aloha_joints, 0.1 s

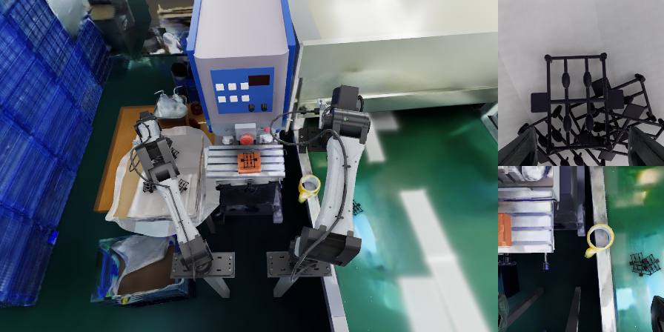R joints -13 77 98 -84 -6 -11, 273 -206 477, 46 0 -89, -1 -100 0, 98. L joints 25 156 131 -59 -2 -48, 485 389 113, 9 7 -99, 95 -30 7, 62. Camera -180 -4 1106, 52 1 -85, -1 -100 -1
[0.433, 2.719, 2.288, -1.022, -0.029, -0.837, 0.63, -0.229, 1.343, 1.702, -1.466, -0.099, -0.195, 1.00]

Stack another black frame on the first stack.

[0.437, 2.731, 2.298, -1.024, -0.023, -0.840, 0.62, -0.229, 1.343, 1.702, -1.466, -0.099, -0.195, 1.00]
